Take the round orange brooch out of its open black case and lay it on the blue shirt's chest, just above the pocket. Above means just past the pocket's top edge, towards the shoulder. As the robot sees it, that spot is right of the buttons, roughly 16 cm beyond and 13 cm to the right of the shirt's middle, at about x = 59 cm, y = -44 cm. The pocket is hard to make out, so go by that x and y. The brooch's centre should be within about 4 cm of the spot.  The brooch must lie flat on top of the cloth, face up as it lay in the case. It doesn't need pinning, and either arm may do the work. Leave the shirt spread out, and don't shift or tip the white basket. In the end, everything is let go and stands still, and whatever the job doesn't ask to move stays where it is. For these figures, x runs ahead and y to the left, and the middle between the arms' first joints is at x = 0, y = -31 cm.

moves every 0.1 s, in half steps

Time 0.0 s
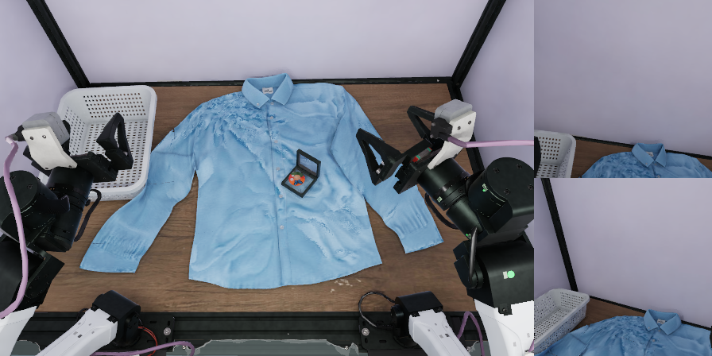C558 R544619351447493584584510554097 L433623354508494599596473491096

R490508516494504500460
R481516532489510499460
R469528554480516498474
R469534571476526497500
R488524565481532500500
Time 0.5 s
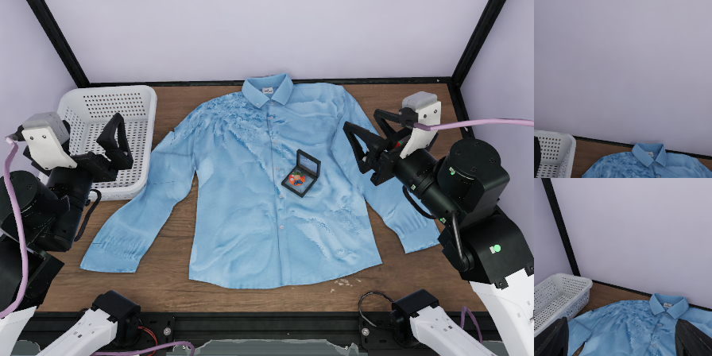C558 R535626358447505584584513552057 L433623354508494599596473491096

R493516561484536501500
R495508556485538505500
R487504557485536507500
R482510561484536507500
R481520563481536506500
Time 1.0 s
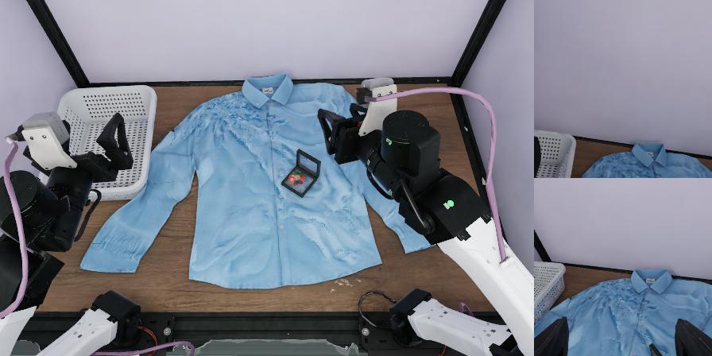C558 R528636372461522590592516536057 L433623354508494599596473491096

R479526559481536506500
R479524553481536506500
R478528549482534508500
R478530547481534506500
R478538543479534507500
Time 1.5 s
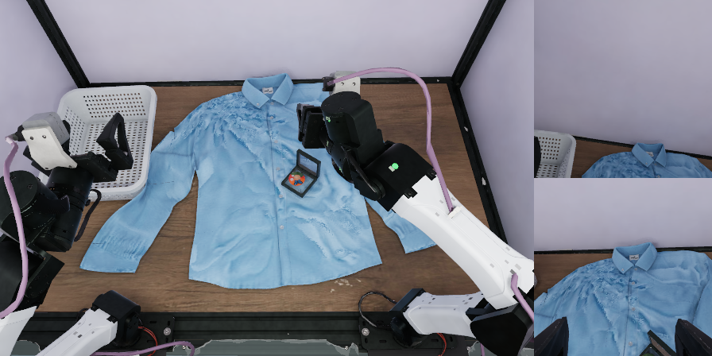C558 R521648384477538590597518517057 L433623354508494599596473491096

R475542540479534507500
R475546533479534507500
R478552528480534504500
R480556523480534504500
R483558518480532504500
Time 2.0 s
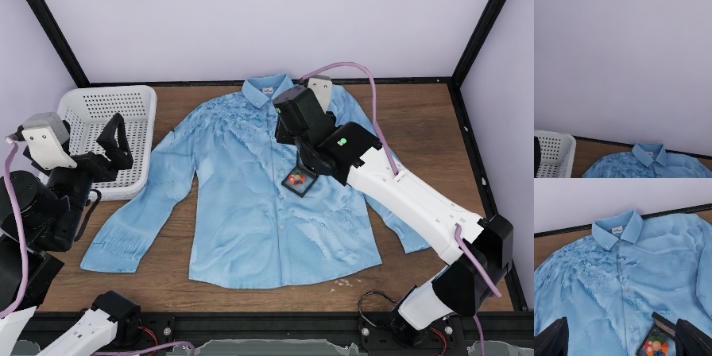C558 R514663391492554584598519498057 L433623354508494599596473491096

R485560513480532502500
R487562506480532502500
R488564502480532502500
R492568494479532501500
R495570491479534501500
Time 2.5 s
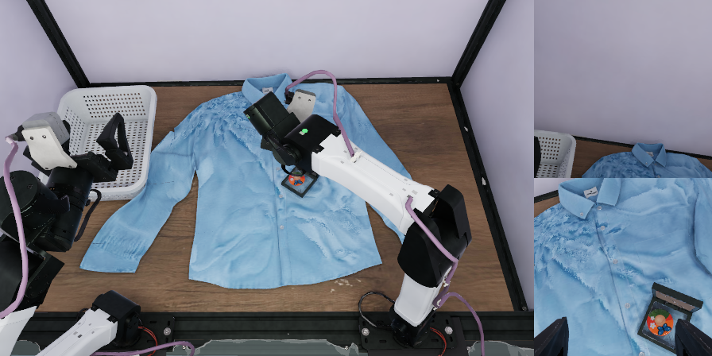C558 R509680394504568573597516480057 L433623354508494599596473491096

R496570489479534499500
R501572483479532499500
R504572480479532499500
R506574475479530499500
R505570475479528499500
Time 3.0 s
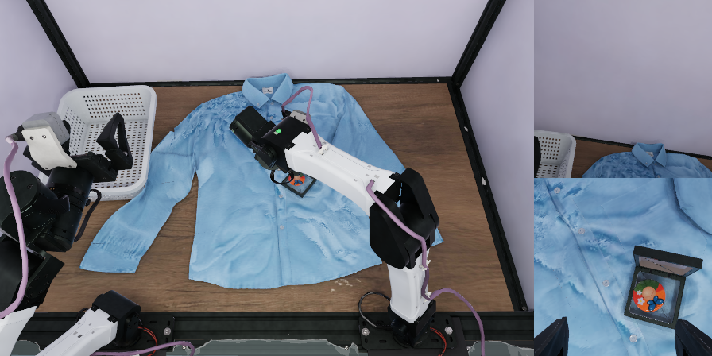C558 R509698392518579559592509461057 L433623354508494599596473491096

R503564476479526501500
R503554478482522502500
R502532480488516502500
R504522486490514501500
R506518492492514501500
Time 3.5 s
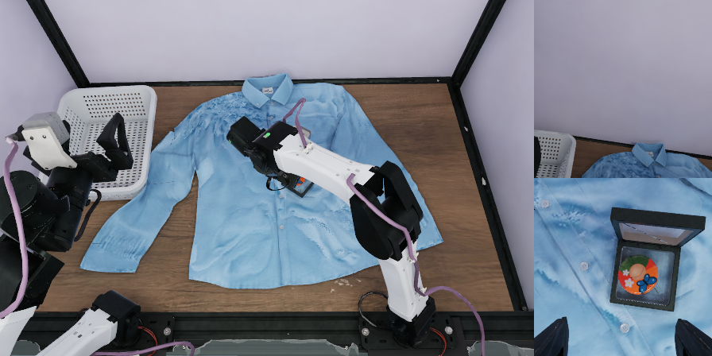C558 R510708390523584549587505452057 L433623354508494599596473491096

R508520493491512499500
R509518495491512499500
R508510493493510498500
R508502498496508499500
R511500501496508499500
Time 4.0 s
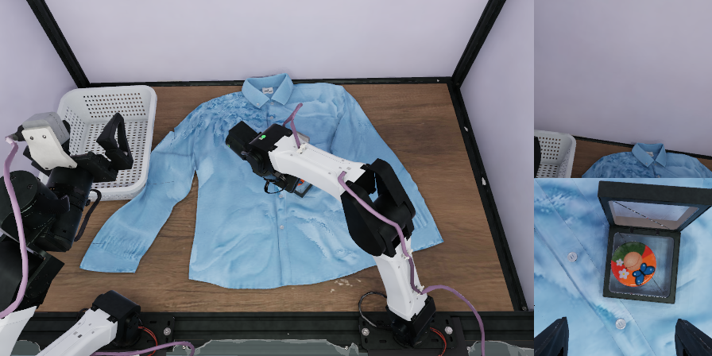C558 R509714388524587543586502448057 L433623354508494599596473491096

R511502503496508499500
R514504504495510497500
R512504504495508497500
R511498503497506497500
R510492499499506498500
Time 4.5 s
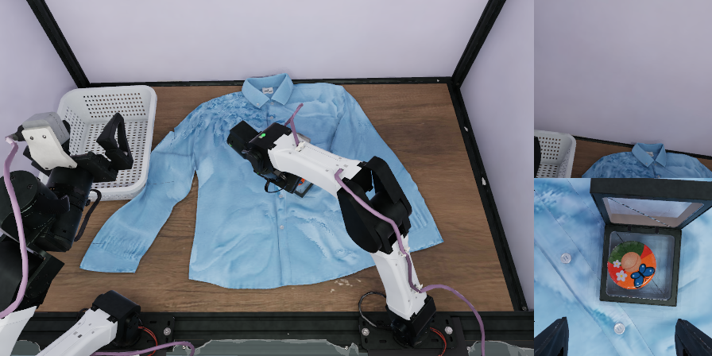C558 R510716389525588540584500446057 L433623354508494599596473491096

R508488499
R508488499
R508488499
R508488499
R506490500
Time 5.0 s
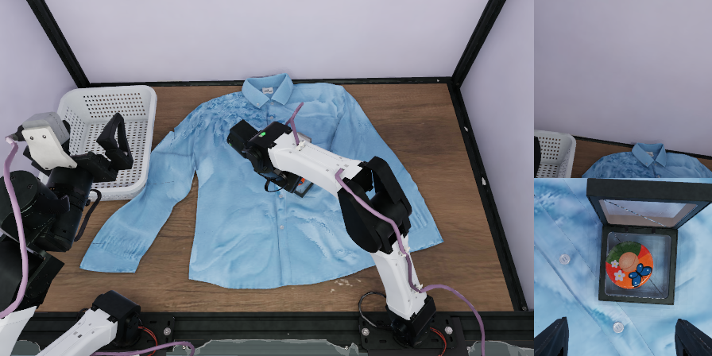C558 R510716389526588540583500445057 L433623354508494599596473491096

R506494500
R505496503
R503498503
R503496503
R501498504
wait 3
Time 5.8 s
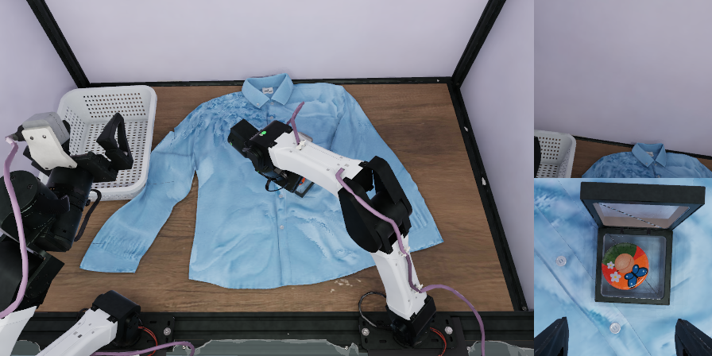C558 R511715389527588539583500444057 L433623354508494599596473491096

hold
R506508511
R510516518500502500500
R518536528500504500500
R519552534500506500500
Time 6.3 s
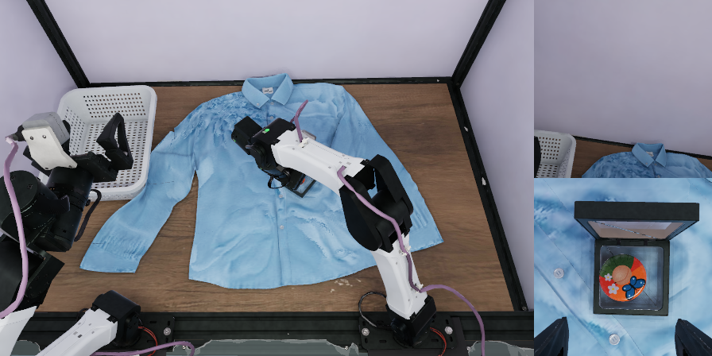C558 R513716391528588539581501442057 L433623354508494599596473491096

R513552527
R509558520
R506554513
R506554511497498499500
R504544507
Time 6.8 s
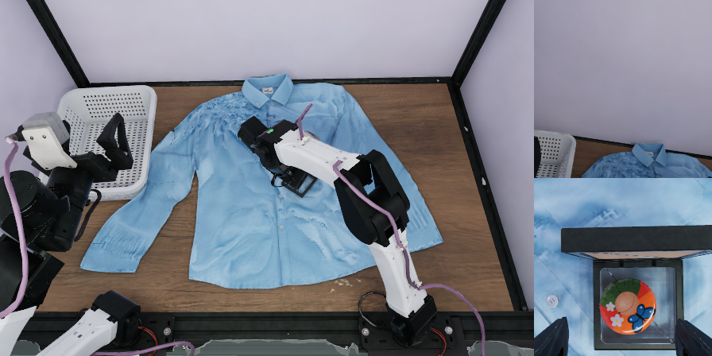C558 R516722395528588539579501439057 L433623354508494599596473491096

R504542505
R503540503
R504540501
R504540501497496497500
R506540498497494497500
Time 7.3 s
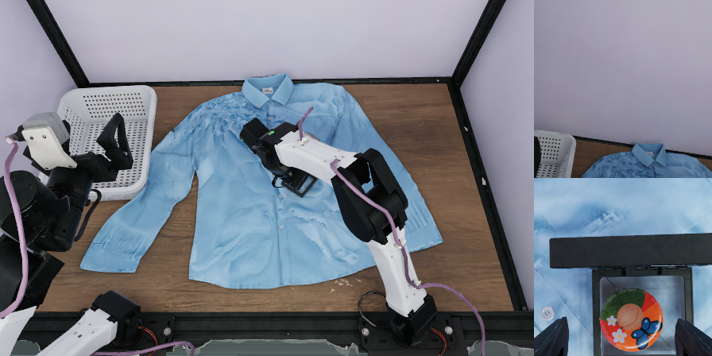C558 R516726397529588539579502438057 L433623354508494599596473491096

R504540499497494497500
R504538499497494497500
R504532501497496497500
R504528499
R505526496497496497500
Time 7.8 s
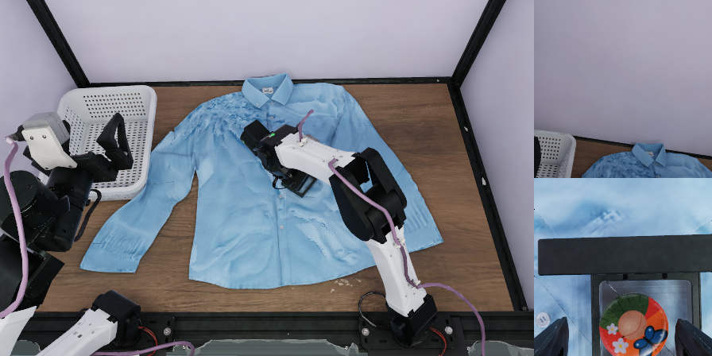C558 R516728397528587539579502439057 L433623354508494599596473491096

R503524495497496497500
R504524494497496497500
R504522494495496497500
R503520495495496497500
R501514497
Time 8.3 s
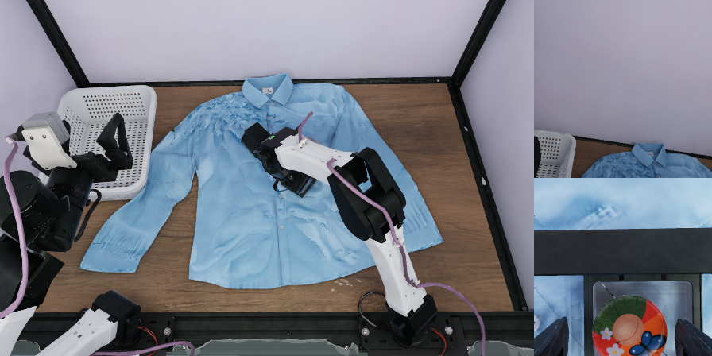C558 R517730397529588538580500440057 L433623354508494599596473491096

R499506498
hold
hold
hold
R497500499501500502495
R497500499501500502495
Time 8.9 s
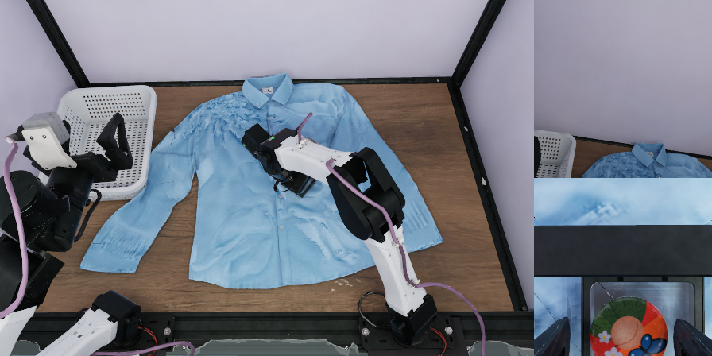C558 R517731397529588538580499440054 L433623354508494599596473491096

R497498499501500502494
R497496499501500502494
R498496501501500502494
R498496501501500502494
R497496499500500500494
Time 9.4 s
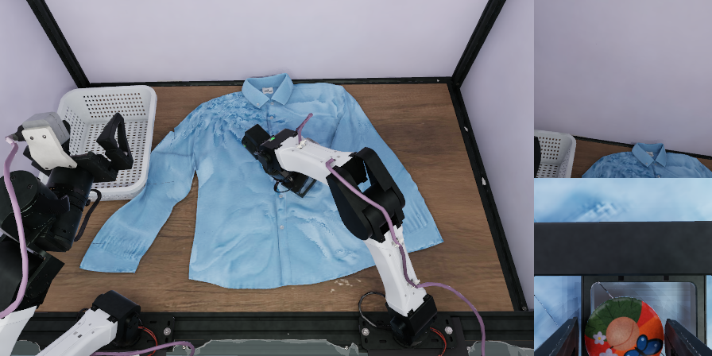C558 R517731397529588538580499440044 L433623354508494599596473491096

R497496499500500500494
R499496498500500500494
R499496498500500500494
R499496498500500500495
R499496498500500500507
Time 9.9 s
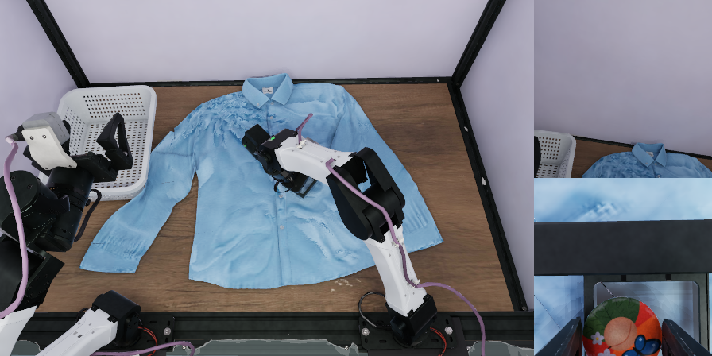C558 R517731397529588538580500440042 L433623354508494599596473491096

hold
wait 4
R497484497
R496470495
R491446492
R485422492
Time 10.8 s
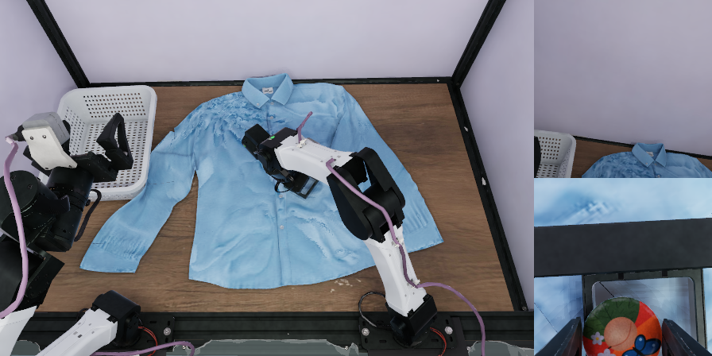C558 R518730396531588536580497440042 L433623354508494599596473491096

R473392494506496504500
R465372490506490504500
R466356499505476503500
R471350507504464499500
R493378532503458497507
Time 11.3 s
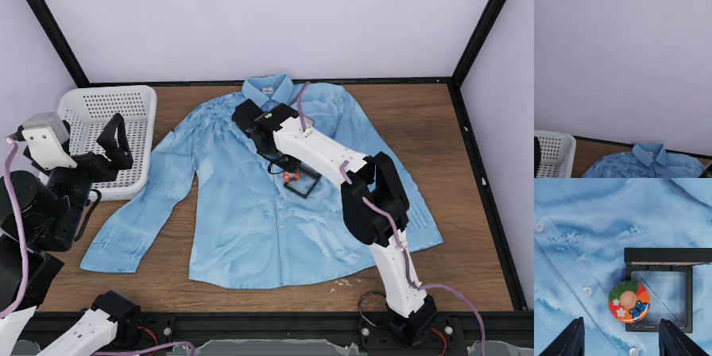C558 R511707398524587544585503448039 L433623354508494599596473491096

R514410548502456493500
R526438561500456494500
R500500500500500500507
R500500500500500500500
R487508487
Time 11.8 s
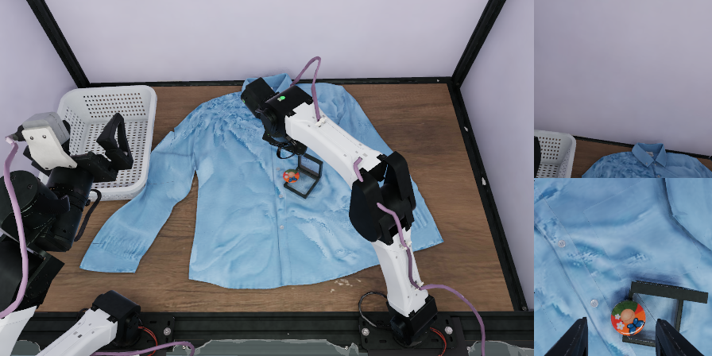C558 R514700403520586546591501458035 L433623354508494599596473491096

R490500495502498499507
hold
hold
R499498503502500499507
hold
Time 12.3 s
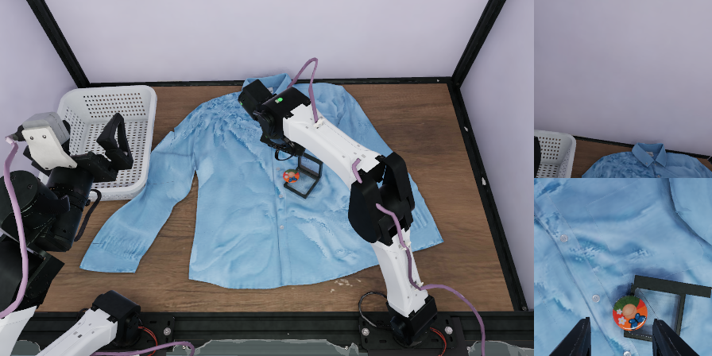C558 R513700402520587546591501459031 L433623354508494599596473491096

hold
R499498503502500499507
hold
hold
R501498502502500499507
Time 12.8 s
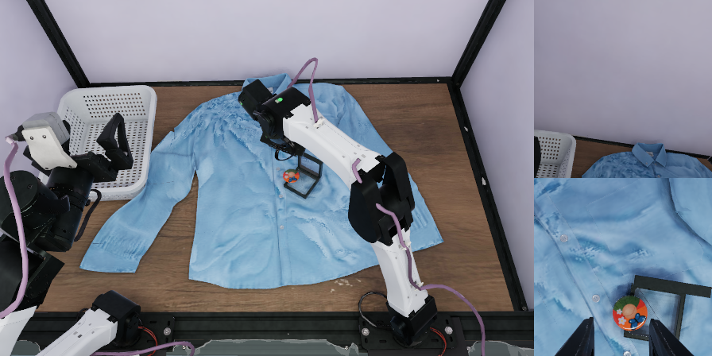C558 R513700402520587546591501459028 L433623354508494599596473491096

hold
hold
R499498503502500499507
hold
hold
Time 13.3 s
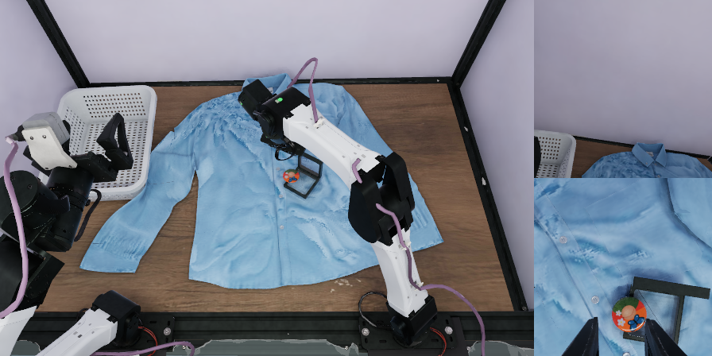C558 R513700402521586546591501459023 L433623354508494599596473491096

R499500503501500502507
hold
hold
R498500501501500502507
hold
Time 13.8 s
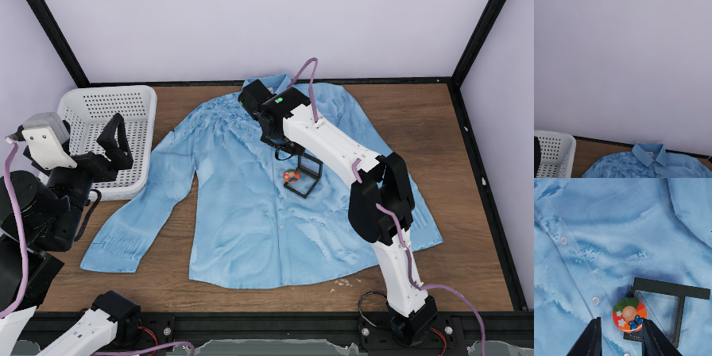C558 R513700403520586547591501459020 L433623354508494599596473491096

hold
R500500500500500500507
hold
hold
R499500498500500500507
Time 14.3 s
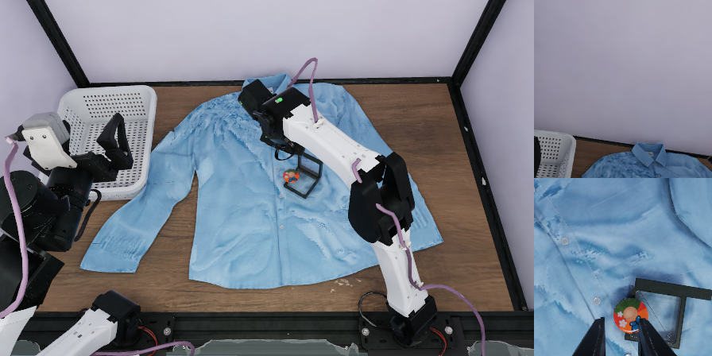C558 R513700403520586547591501459016 L433623354508494599596473491096

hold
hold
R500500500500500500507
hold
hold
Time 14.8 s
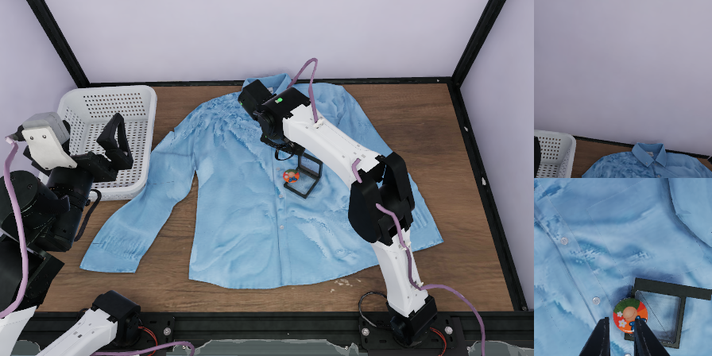C558 R513700403520586547591501459012 L433623354508494599596473491096

R500498500500500500507
hold
hold
R500500500500500500507
hold
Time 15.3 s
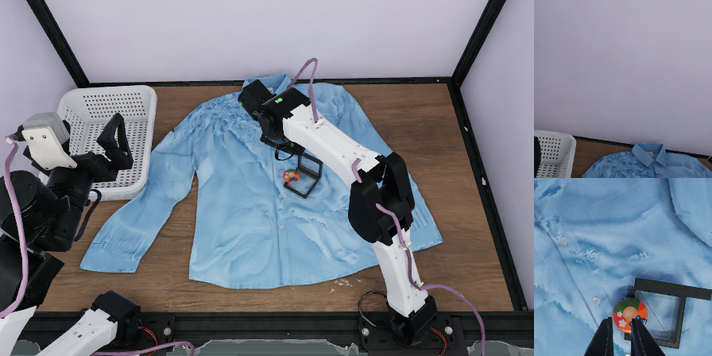C558 R513700403520586547591501459008 L433624354508494599596473491096

hold
R500500500500500500507
hold
hold
R500498500500500500507
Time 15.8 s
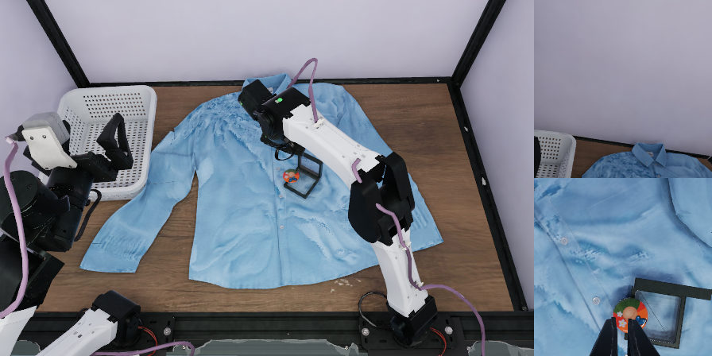C558 R513700403520586547591501459004 L433624354508494599596473491096

hold
hold
R500500500500500500507
hold
hold
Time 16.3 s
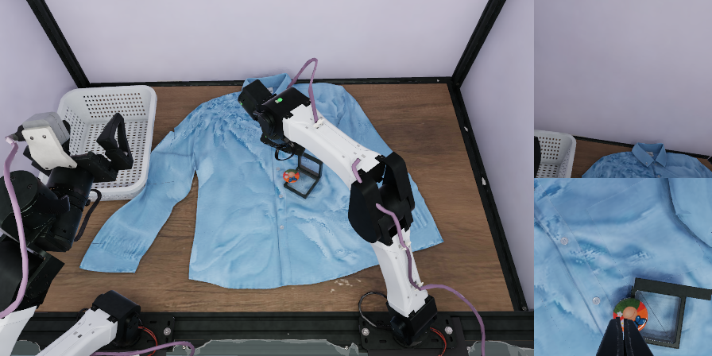C558 R513700403520586547591501459000 L433624354508494599596473491096

R500498500500500500507
hold
R498512494498502501540
R498524486498504501540
R495544478498506501540
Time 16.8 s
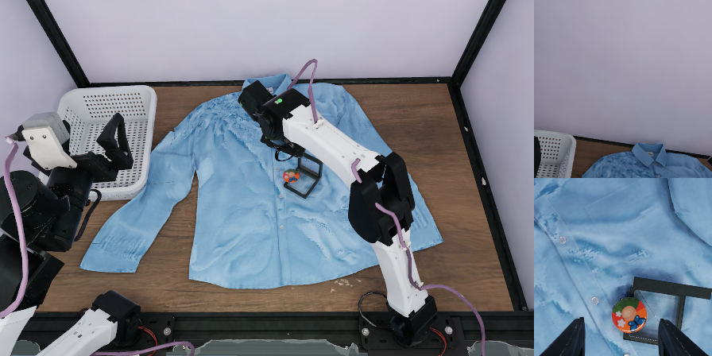C558 R513700402521586546591501458039 L433624354508494599596473491096

R493562471498508501526
R489572474499510504520
R489578480502512506508
R494578494504512507500
R494572502504512507500
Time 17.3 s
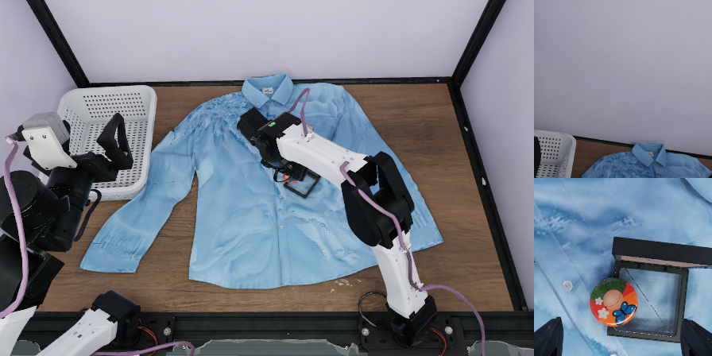C558 R514716396524588541589497454063 L433624354508494599596473491096

R492552509506510506500
R491546511504506505500
R495552510
R500558506
R503554503
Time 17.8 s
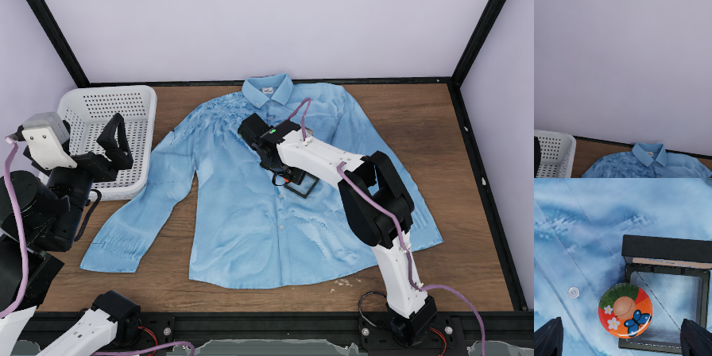C558 R513720397522587544588502452063 L433624354508494599596473491096

R505556503
R506556504
R508558504494502496500
R509558501494502496500
R511556501494502496500
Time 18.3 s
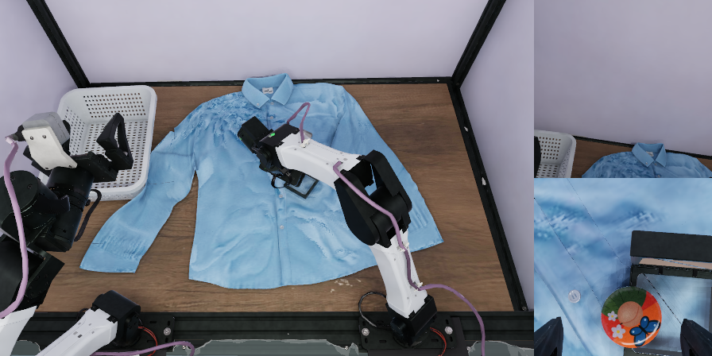C558 R512724398521587545588503452063 L433624354508494599596473491096

R511554501494502496500
R511550501494502496500
R509548501494502496500
R510546499494502496500
R510544499494502496500
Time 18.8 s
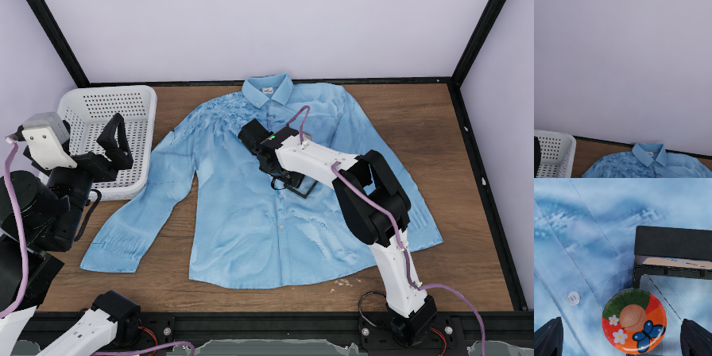C558 R512725398521587545588504452063 L433624354508494599596473491096

R511542496494502494500
R511540496492502494500
R511540496492502494500
R512538498492502494500
R510534497494502496500
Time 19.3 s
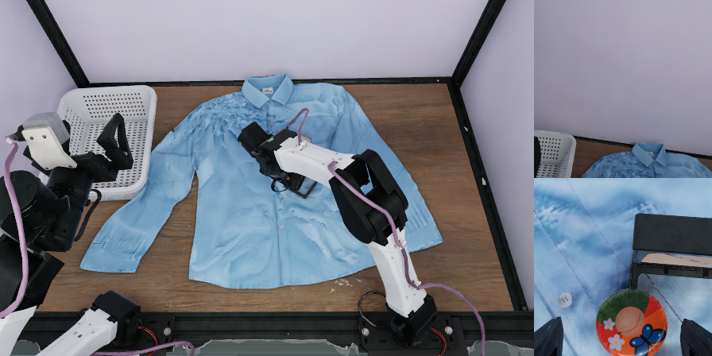C558 R512729398523587543588501452063 L433624354508494599596473491096

R508520499
R506506500
R503498503
hold
hold
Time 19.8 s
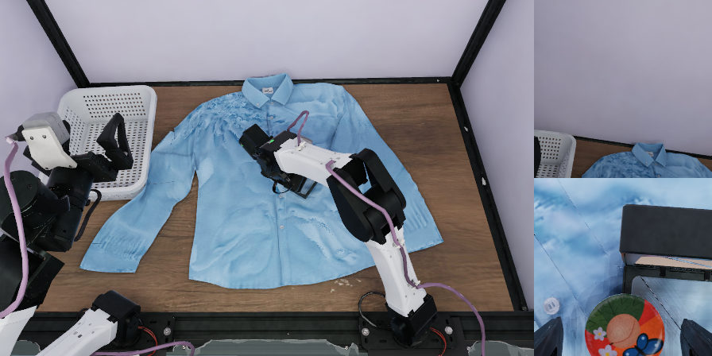C558 R513731398523587543587500452063 L433624354508494599596473491096

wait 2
R500498500500500500495
R500498500500500500495
R500498500500500500494
R500498500500500500494
R500498500500500500494
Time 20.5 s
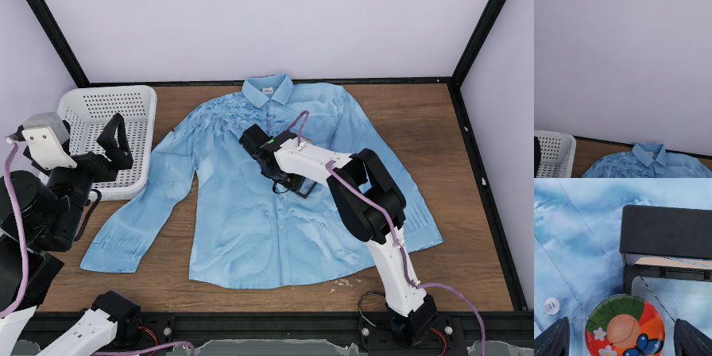C558 R513731398523587543587500451055 L433624354508494599596473491096

R500498500500500500494
R500498500500500500494
R500498500500500500494
R500498500500500500494
R500498500500500500494
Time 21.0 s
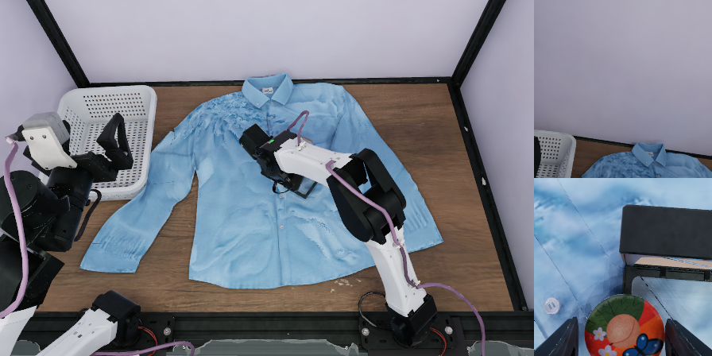C558 R513731398523587543587500451045 L433624354508494599596473491096

R500498500500500500494
R500498500500500500494
R500498500500500500494
R500498500500500500495
R500498500500500500507
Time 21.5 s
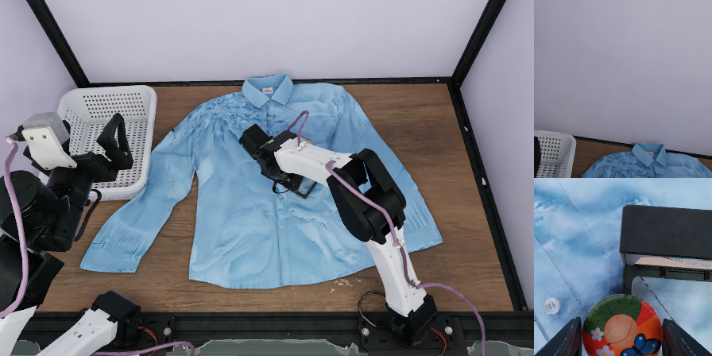C558 R513731398523587543587500451042 L433624354508494600596473491096

hold
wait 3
R497484499
R497472499
R496448495
R492424496
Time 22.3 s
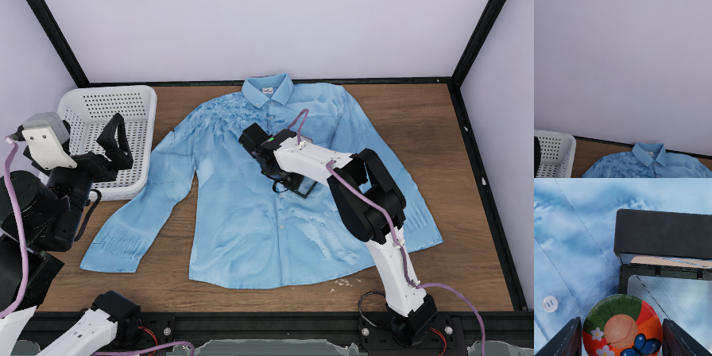C558 R513729398525588541587499451042 L433624354508494600596473491096

R487394494503494501500
R484372490503490503500
R484348495504478501500
R485336499506468500500
R500368519505462496500
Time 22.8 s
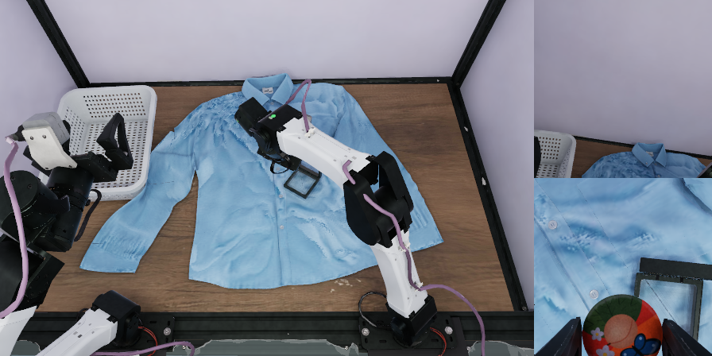C558 R511710400521587546589503454042 L433624354508494600596473491096

R519404538502460493500
R529440551499460492500
R539472567498462494500
R535494575499460496500
R524510580501458497500
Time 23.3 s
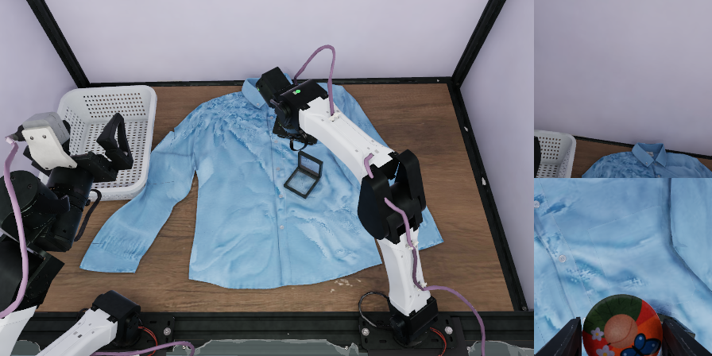C558 R520698410515585550596500471042 L433624354508494600596473491096

R502510565504464501500
R495524569505464503500
R495536573505462503500
R503546585507460502500
R502540569505468503500
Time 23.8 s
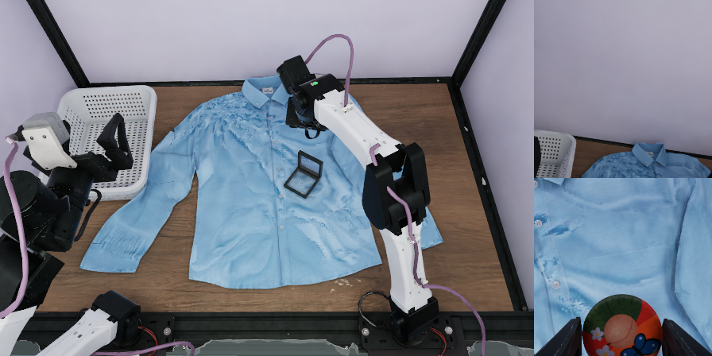C558 R525702422508585552599499486042 L433624354508494600596473491096

R502546569507468502500
R495554567507466502500
R496564577507464502500
R490558560505468503500
R495560563505476503500
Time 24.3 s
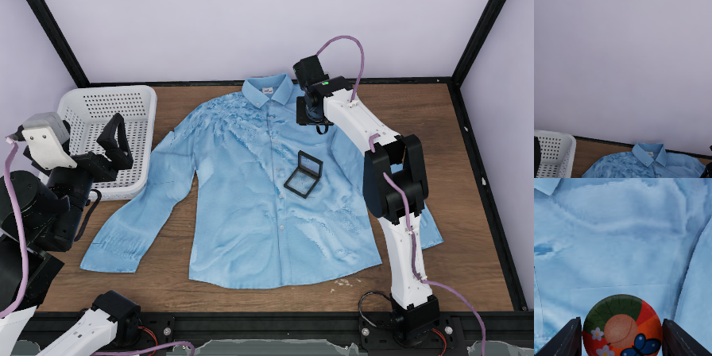C558 R529711432502585553600498498042 L433624354508494600596473491096

R490554566508482504500
R484550566508486506500
R482554567508488506500
R484546560508488506500
R483532558511490507500
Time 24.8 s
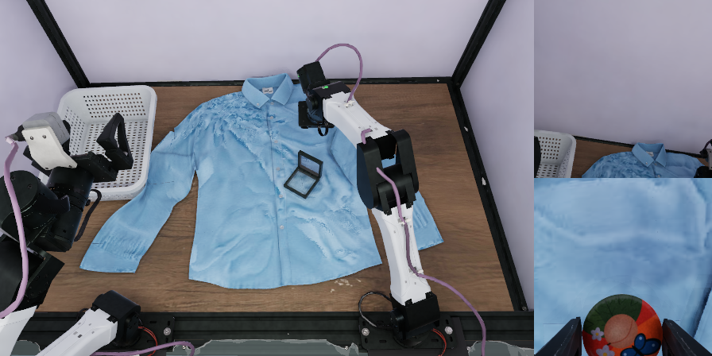C558 R531723438501586551600498501042 L433624354508494600596473491096

R480516549513490506500
R480512542513490506500
R479512538510490505500
R479512538510490505500
R480514536510492505500
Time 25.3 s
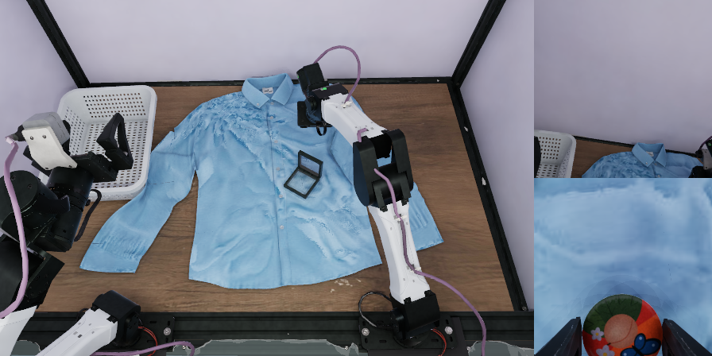C558 R530728443501585552600498502042 L433624354508494600596473491096

R482512529508492506500
R482508529508492506500
R483508531510492505500
R483508531510492505500
R482508529510492505500
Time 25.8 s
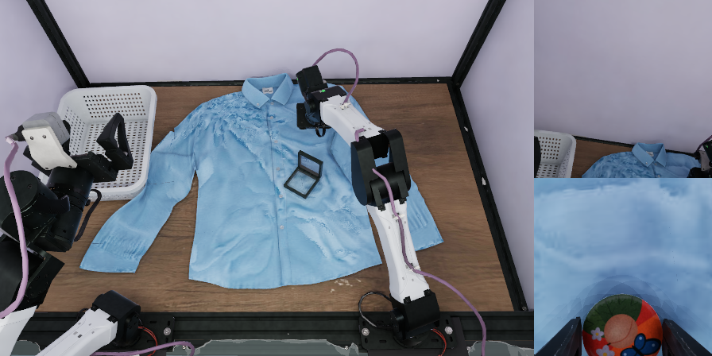C558 R530731444501585552600498502042 L433624354508494600596473491096

R482506527508492506500
R483502526508492506500
R483498526508492506500
R485496524508492506500
R484496522508492506500
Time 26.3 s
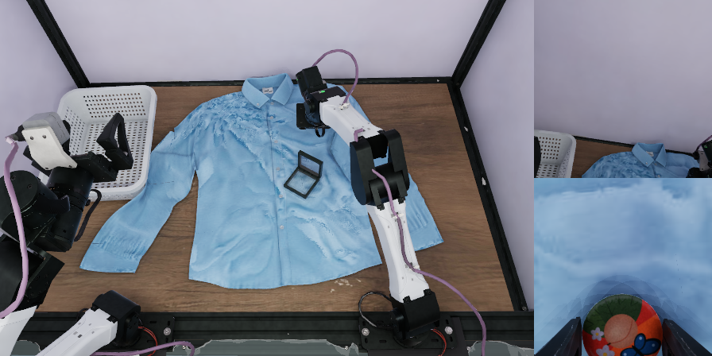C558 R530732445500585553600499502042 L433624354508494600596473491096

R483498520508492506500
R485498518508492504500
R490496514505494503500
R494496508
R497496505
